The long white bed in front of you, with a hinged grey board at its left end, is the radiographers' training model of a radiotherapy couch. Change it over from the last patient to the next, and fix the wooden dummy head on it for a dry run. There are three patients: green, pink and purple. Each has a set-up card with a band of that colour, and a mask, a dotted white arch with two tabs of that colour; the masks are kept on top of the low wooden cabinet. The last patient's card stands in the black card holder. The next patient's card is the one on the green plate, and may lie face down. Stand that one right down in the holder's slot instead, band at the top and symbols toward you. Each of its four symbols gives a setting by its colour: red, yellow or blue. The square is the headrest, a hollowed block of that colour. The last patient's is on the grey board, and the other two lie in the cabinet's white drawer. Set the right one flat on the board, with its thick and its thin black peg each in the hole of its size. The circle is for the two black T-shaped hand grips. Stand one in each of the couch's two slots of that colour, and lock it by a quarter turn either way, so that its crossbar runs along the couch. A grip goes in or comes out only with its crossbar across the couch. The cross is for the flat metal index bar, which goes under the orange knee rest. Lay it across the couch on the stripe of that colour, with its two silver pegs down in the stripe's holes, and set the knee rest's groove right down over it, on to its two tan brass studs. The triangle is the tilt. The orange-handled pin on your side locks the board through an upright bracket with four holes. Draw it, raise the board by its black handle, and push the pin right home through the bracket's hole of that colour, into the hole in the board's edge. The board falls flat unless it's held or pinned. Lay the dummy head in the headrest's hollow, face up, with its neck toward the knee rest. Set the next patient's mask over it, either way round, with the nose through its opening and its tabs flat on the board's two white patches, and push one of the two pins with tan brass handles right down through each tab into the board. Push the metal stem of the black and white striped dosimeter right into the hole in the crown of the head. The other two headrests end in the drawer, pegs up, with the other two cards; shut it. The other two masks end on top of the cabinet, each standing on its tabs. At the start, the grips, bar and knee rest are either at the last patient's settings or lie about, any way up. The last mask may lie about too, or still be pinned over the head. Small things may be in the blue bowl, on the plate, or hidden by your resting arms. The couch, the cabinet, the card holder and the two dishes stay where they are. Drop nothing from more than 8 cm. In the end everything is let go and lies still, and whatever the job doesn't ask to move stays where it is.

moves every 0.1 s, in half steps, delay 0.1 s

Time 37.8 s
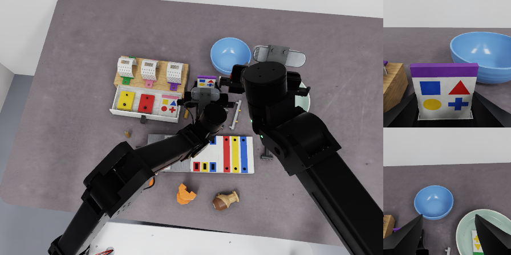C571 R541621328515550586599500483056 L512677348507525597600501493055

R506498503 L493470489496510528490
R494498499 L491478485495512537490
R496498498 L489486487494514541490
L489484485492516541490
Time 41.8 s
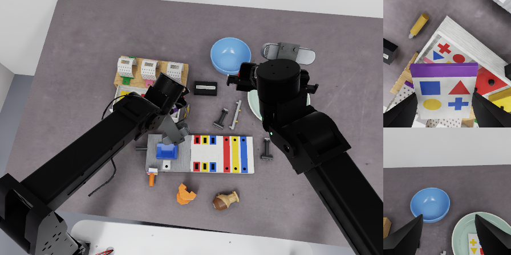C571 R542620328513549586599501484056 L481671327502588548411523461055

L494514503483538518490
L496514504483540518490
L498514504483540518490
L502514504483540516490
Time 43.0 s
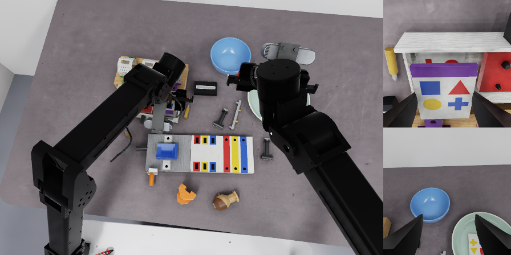C571 R542620328513549586599501484056 L482680332502596526401498514055

L496512498
L496516496
L496514496
L498508496
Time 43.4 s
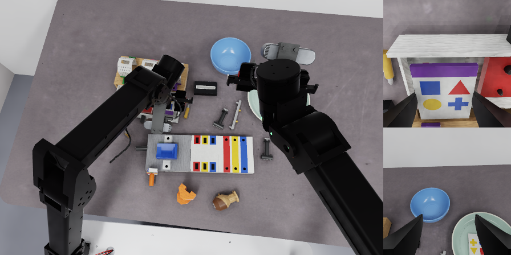C571 R542620328513549586599501484056 L481683332502596527401498514055

L498502496
L497500494
L497500494
L497500494
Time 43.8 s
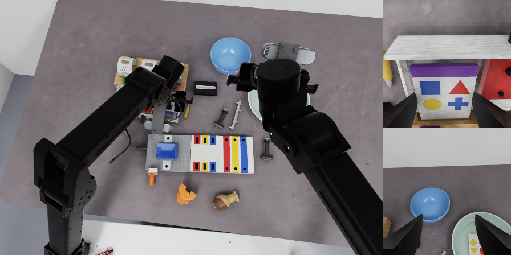C571 R542620328513549586599501484056 L481683332502596527401498514055

L497500494
L498500496
hold
hold
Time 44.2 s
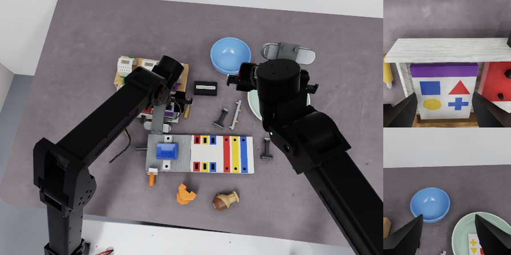C571 R542620328513549586599501484056 L481684332502597525401498515055

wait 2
L500500500
L502502502
L502508502
L502512502
L502512502
L502514502
L502516502
L502516502
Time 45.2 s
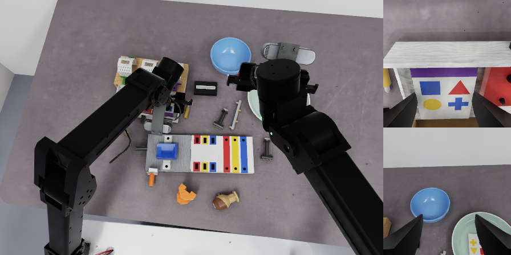C571 R542620328513549586599501484056 L481685332502597525401498515055

L502514502
L502516502
L502514502
L502510502
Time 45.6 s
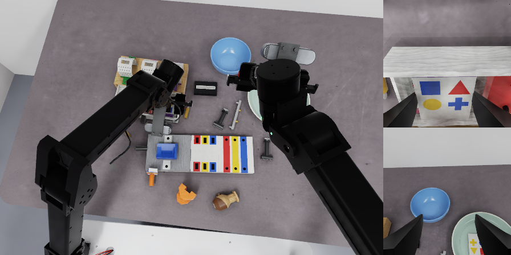C571 R542620328513549586599501484056 L481688332502597525401498515055

L502504502
L502504500
L500504500
L500504500
L502504500
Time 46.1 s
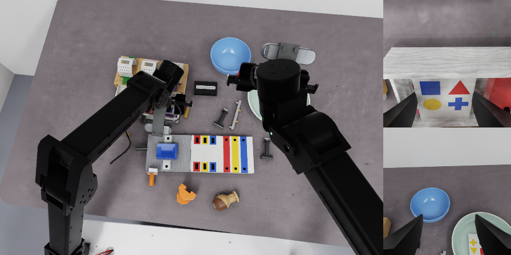C571 R542620328513549586599501484056 L481688332502597525401498515055

L500504500
L500504500
hold
hold
L500500500
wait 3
R512528501 L500500498500500500514
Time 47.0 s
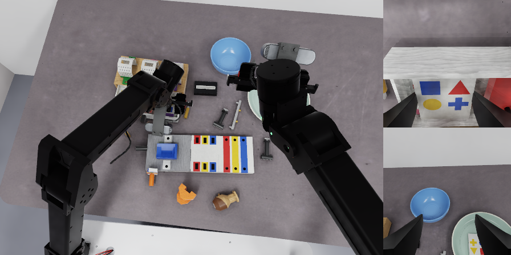C571 R542620328513549586599501484056 L481688332502597526401498515055

R522556502 L500500498500500500509
R523564506 L500500498500500500506
R525558508500500502518
R525558508498500502518
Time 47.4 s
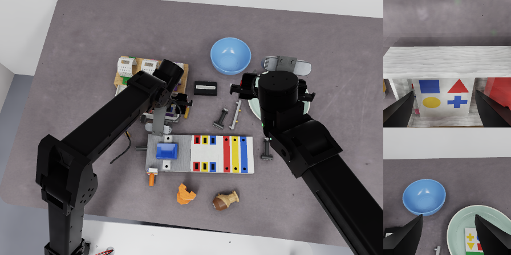C571 R545631328514551585599500484060 L481688332502596526401498514064

R523556506498500502510
R523560506494500503500 L502482496
R523564508492500501500 L501464494
R521562506490500501500 L499452494
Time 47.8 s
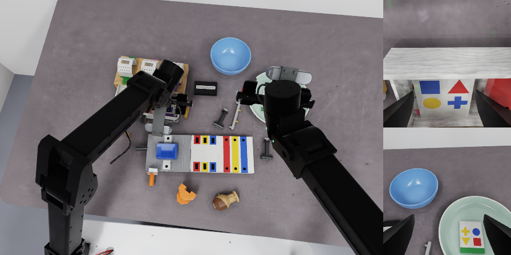C571 R550643329514553583599500483074 L481688331502597525401498515064

R523566506490500501500 L492440497504488496500
R525568508490502503500 L483440491503478494500
R525566508490502503500 L479446490501474492500
R523564508490502503500 L467458485501472492500
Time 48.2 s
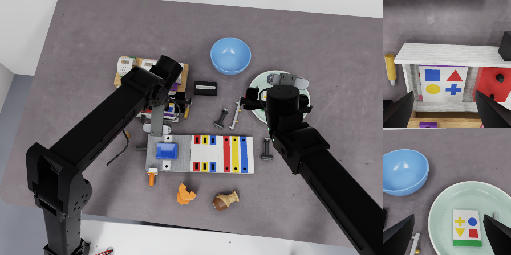C571 R555656330515559579598499482074 L480679329502597524400500508064

R523566508488502503500 L456468480501470492500
R523566508488500501500 L456470482503472492500
R521564508488500501500 L460476483505474492500
R519556510490502501500 L465484487505476492500
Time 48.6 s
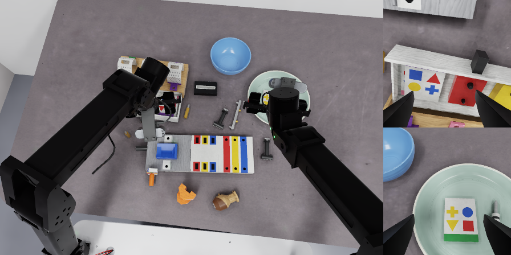C571 R560669331515566574598499481074 L472675323502597523400504491064

R515548511490502501500 L469488491505478493500
R513538509492500503500 L475488494505482493500
R509526509494500503500 L482486500506486495500
R505518508 L484490501505486493500
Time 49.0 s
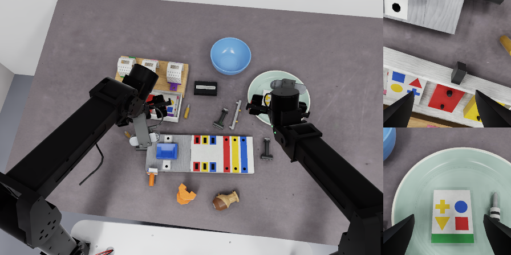C571 R564678332516570569598498479074 L467675320502597523402506480064

R503512508 L484496501505486493500
R503510508 L486496503504486496500
R503508508 L490494505506488495500
R503508506 L488494503506488495500
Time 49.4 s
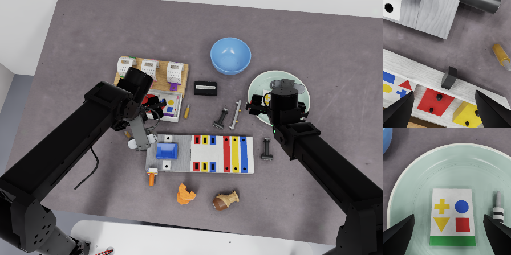C571 R564680333515571569598498480074 L464677318502597523404508472064

R503508506 L488496503506486495500
R503508506 L490494505506488495500
R502508504 L495490508506492495500
R500504504 L497486510506496495500
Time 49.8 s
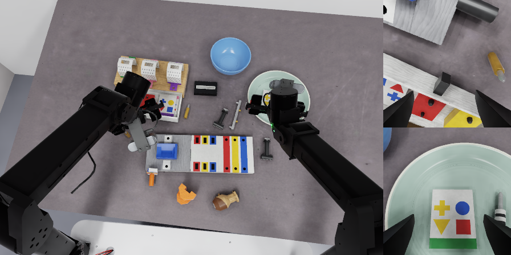C571 R564681334515571569598498480074 L463679317502597522406509466064

L499486510506498497500
L499486510506498497500
L499486510506498497500
L499486510506498497500
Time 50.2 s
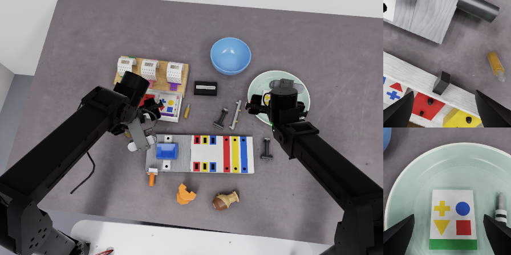C571 R564681334515571569598499480074 L462678317502597523407510466064

L499490506
L498494504
L498496504
hold
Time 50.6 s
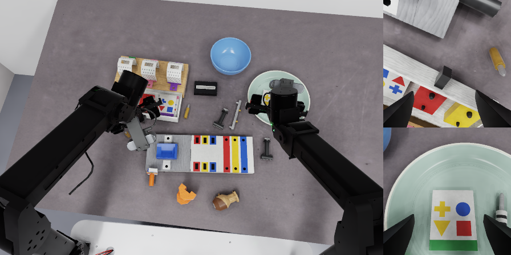C571 R564681334515571569598499480074 L462677318503597525407512465064

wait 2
R506508501502500500500
R512516503504502498500
R510522503
R506520503
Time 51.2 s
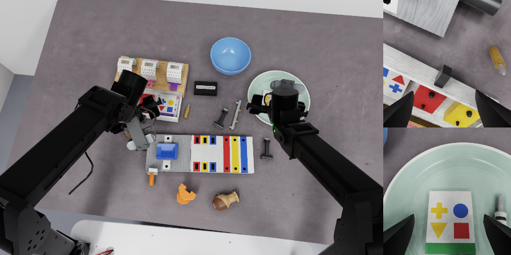C571 R565683335516570570598499480074 L462677318503597525407512465064

R505516506
R504514504
R504514504
R505514506
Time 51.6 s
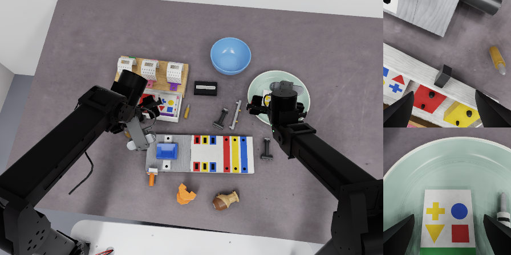C571 R566686336516570570598498479074 L462677318503597525407512465064

R502512504
R502504502500500500460
R502502498498500500460
R500504498498500500460
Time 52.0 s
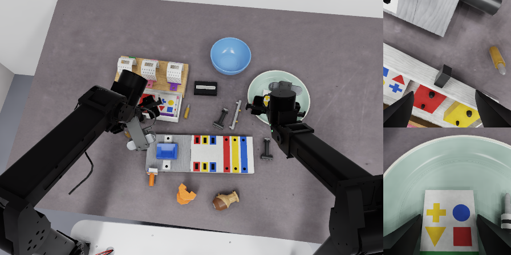C571 R566688337516569570598499479058 L462677318503597525407512465064

R500504498498500500460
R500502498498500500460
R500502498500500500460
R500502498
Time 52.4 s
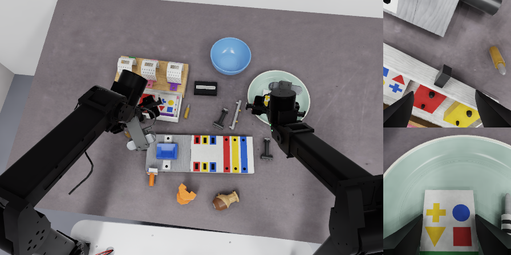C571 R566688337516569570598499480055 L462677318503597525407512465064

hold
hold
hold
hold
hold
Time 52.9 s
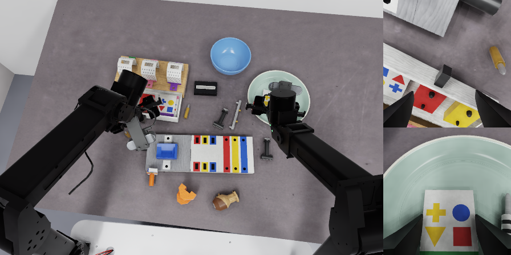C571 R566688337516569570598499480055 L462677318503597525407512465064

R500486498
R502470498
R500458500497488488490
R497452506498476478490
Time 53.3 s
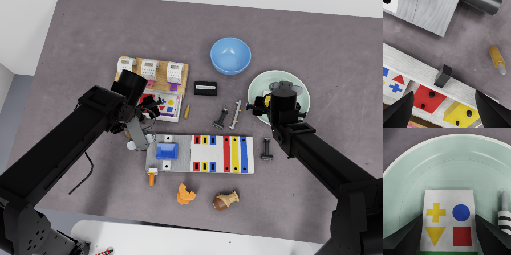C571 R566685336516570569598496481055 L462677318503597525407512465064

R495456507498470472490
R492460505495468470490
R491460507495468470490
R487460507497468470490
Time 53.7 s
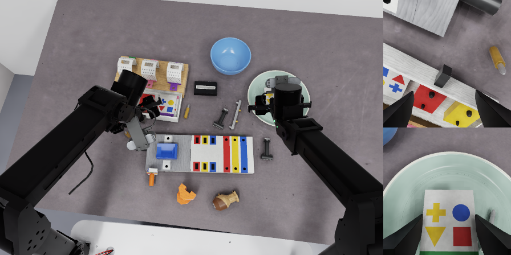C571 R565679336515570570598480498055 L462677318503597525407512465064

R481462508497468470490
R479462508497468470490
R481464508497468468490
R481464508497468468490
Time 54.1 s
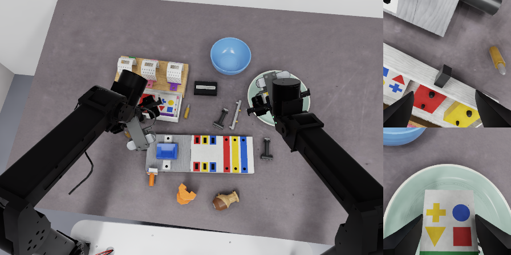C571 R562674337513570570591463519055 L462677318503597525407512465064

R477466508497468468490
R475466508497468468490
R473470510497470470490
R473472510497470470490
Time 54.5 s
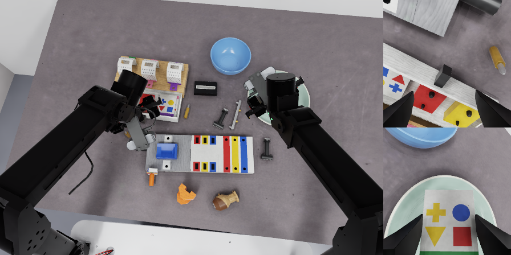C571 R557670338512570571576448538055 L462677318503597525407512465064

R475478508497468468490
R474482506495468468490
R473482508495470468490
R471482511497470470490
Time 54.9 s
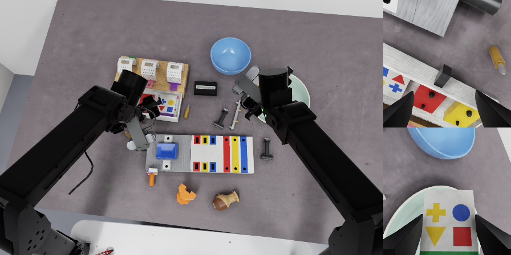C571 R552667339511570571556437553055 L462677318503597525407512465064

R469484509497468470490
R469484511497468470490
R465484511497468470490
R465486509497468470490
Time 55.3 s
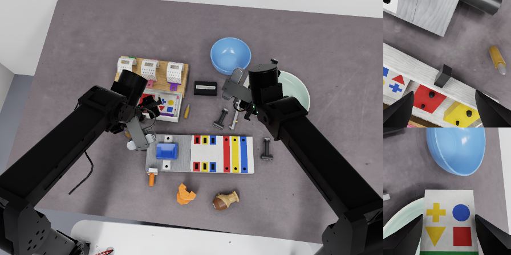C571 R546665340510570571531430564055 L462677318503597525407512465064

R465488509497468468490
R467490509497468468490
R469490509497470470490
R471492509497470470490
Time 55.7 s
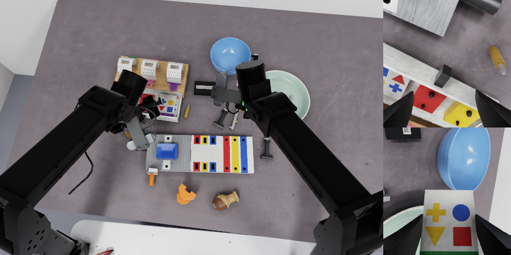C571 R540664341509570571503428570055 L462677318503597525407512465064

R469492509497468470490
R465494509497468470490
R463494509497468470490
R464496507497468468490
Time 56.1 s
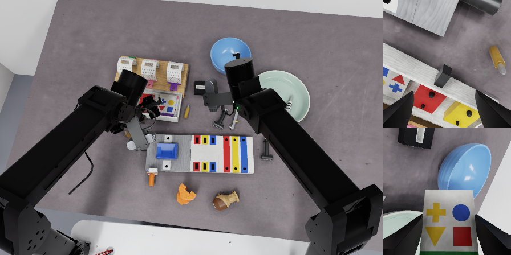C571 R533664343507570571473433569055 L462677318503597525407512465064

R466498507497468468490
R466500507497468470490
R466502507497468470490
R466502507497468470490
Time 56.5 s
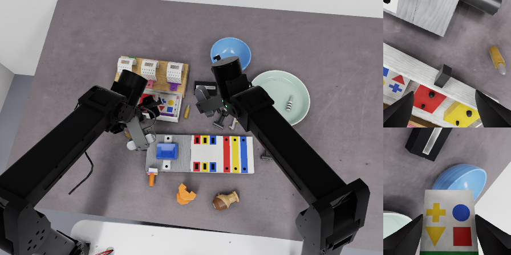C571 R528664344506570571450441563055 L462677318503597525407512465064

R468504507497468470490
R470504507497470468490
R472506506499470468490
R472508504497468468490
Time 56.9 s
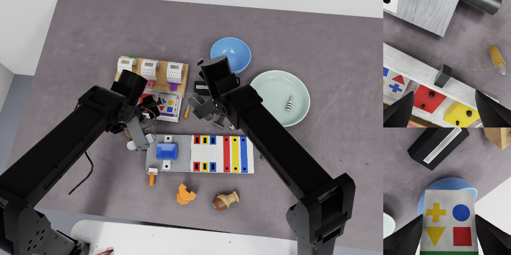C571 R522666345505570571428453552055 L462677318503597525407512465064

R474510504497468470490
R476508504499468470490
R476512504499468470490
R474514506499468470490
